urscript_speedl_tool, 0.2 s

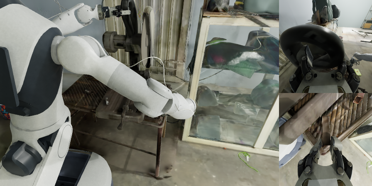R 111 713 875, -43 62 66, 84 0 55, 25. L -58 184 1121, 99 -4 11, 11 0 -99, 88. Camera 749, 0 55 84, 100 1 0

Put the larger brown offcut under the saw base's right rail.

speedl(in_tool([-0.042, -0.046, -0.040, 0.26, 0.01, -0.19]), a=5) # right
rq_move(255) # right
speedl(in_tool([0.009, -0.032, 0.011, -0.01, -0.04, -0.06]), a=5) # left
rq_move(85) # left
